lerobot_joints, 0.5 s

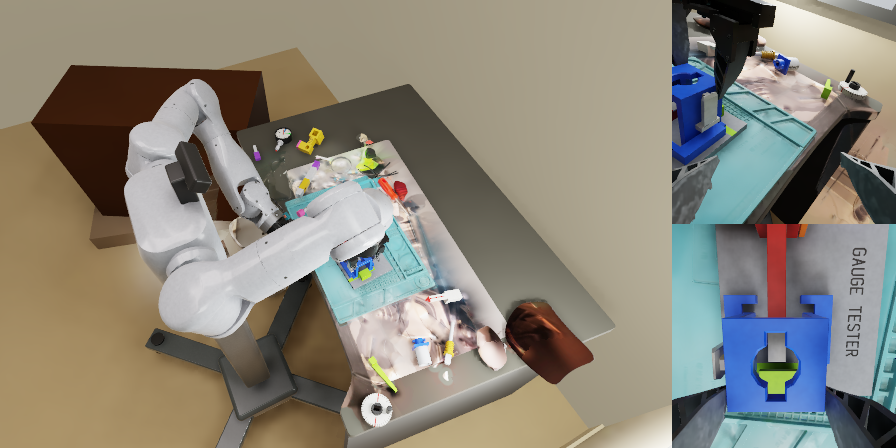R joints 26 -84 -63 -91 81 26 30, 405 -76 66, 0 0 -100, 100 3 0, 54. L joints 27 -29 32 -123 -64 -15 9, 269 -19 80, 38 -84 -39, -83 -49 26, 82. Camera 68 -577 1118, 26 51 -82, 89 -45 0
{"right_j1.pos": 26.0, "right_j2.pos": -83.6, "right_j3.pos": -62.5, "right_j4.pos": -90.8, "right_j5.pos": 81.1, "right_j6.pos": 26.4, "right_j7.pos": 29.8, "right_grip.pos": 65, "left_j1.pos": 26.8, "left_j2.pos": -29.2, "left_j3.pos": 31.6, "left_j4.pos": -122.9, "left_j5.pos": -64.1, "left_j6.pos": -14.7, "left_j7.pos": 9.3, "left_grip.pos": 99}

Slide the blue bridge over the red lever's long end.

{"right_j1.pos": 25.5, "right_j2.pos": -84.5, "right_j3.pos": -61.7, "right_j4.pos": -90.0, "right_j5.pos": 81.9, "right_j6.pos": 27.4, "right_j7.pos": 29.9, "right_grip.pos": 46, "left_j1.pos": 26.8, "left_j2.pos": -29.2, "left_j3.pos": 31.6, "left_j4.pos": -122.9, "left_j5.pos": -64.1, "left_j6.pos": -14.7, "left_j7.pos": 9.3, "left_grip.pos": 100}
